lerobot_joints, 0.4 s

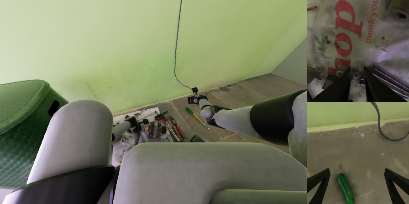R joints -28 0 24 -41 -27 18 -14, 688 -339 154, 73 -13 -67, 3 -98 22, 89. L joints -7 38 -39 -94 -22 45 -46, 421 195 19, 5 -13 -99, -92 -40 1, 21. Torso joints 14. Base. Camera 61 61 750, 70 0 -71, 0 -100 0
{"right_j1.pos": -28.5, "right_j2.pos": -0.4, "right_j3.pos": 24.1, "right_j4.pos": -41.0, "right_j5.pos": -26.6, "right_j6.pos": 17.7, "right_j7.pos": -14.2, "right_grip.pos": 99, "left_j1.pos": -7.1, "left_j2.pos": 38.5, "left_j3.pos": -39.3, "left_j4.pos": -93.6, "left_j5.pos": -21.8, "left_j6.pos": 44.6, "left_j7.pos": -46.3, "left_grip.pos": 23, "t1.pos": 14.3, "forward.pos": 0.0, "left.pos": 0.0, "turn_left.pos": 0.0}

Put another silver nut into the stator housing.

{"right_j1.pos": -28.5, "right_j2.pos": -0.4, "right_j3.pos": 24.1, "right_j4.pos": -41.0, "right_j5.pos": -26.6, "right_j6.pos": 17.7, "right_j7.pos": -14.2, "right_grip.pos": 99, "left_j1.pos": -7.0, "left_j2.pos": 38.1, "left_j3.pos": -39.0, "left_j4.pos": -93.2, "left_j5.pos": -22.0, "left_j6.pos": 44.1, "left_j7.pos": -46.3, "left_grip.pos": 22, "t1.pos": 14.3, "forward.pos": 0.0, "left.pos": 0.0, "turn_left.pos": 0.0}
